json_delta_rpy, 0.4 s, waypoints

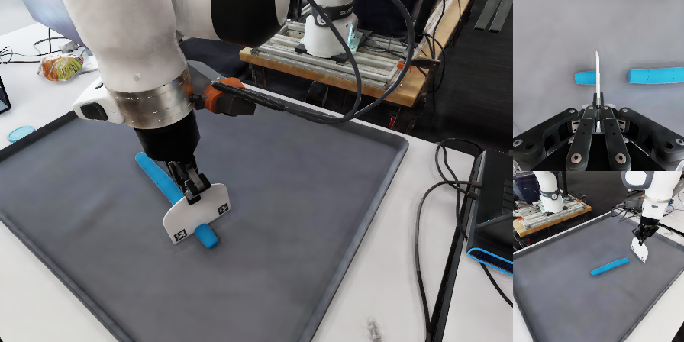R 707 94 101, -2 0 -100, -32 -95 1, 3. Camera 878 362 461, -54 -42 -72, -57 82 -6

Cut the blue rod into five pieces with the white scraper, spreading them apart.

{"arm": {"position": {"x": -4.3, "y": -45.4, "z": 29.2}, "rotation": {"roll": -1.6, "pitch": -0.6, "yaw": -0.1}, "grip": 0.00}}
